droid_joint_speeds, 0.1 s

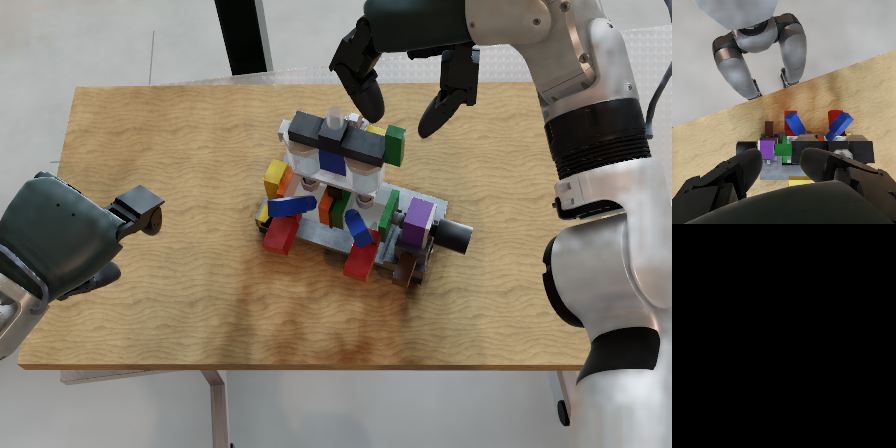R joints -94 -27 33 63 -4 -34 63, 345 -28 320, -44 16 -88, 34 94 0, 30, tips -27 59 124, -24 95 121, -53 37 50. L joints -21 101 -40 -16 10 -12 33, 282 201 217, 28 -30 -91, 60 -68 42, 41, tips 20 56 120, 22 103 118, 49 35 47. Camera 1 3 803, 46 3 -89, 1 -100 -3

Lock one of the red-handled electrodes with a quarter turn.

[0.00, 0.00, 0.00, 0.00, 0.00, 0.00, 0.00, 0.63, 0.000, 0.000, 0.000, 0.000, 0.000, 0.000, 0.000, 0.000, 0.000, 0.19, -0.58, -0.22, -0.33, 1.39, 0.98, 0.55, 0.51, 0.000, 0.000, 0.000, 0.000, 0.000, 0.000, 0.000, 0.000, 0.000]
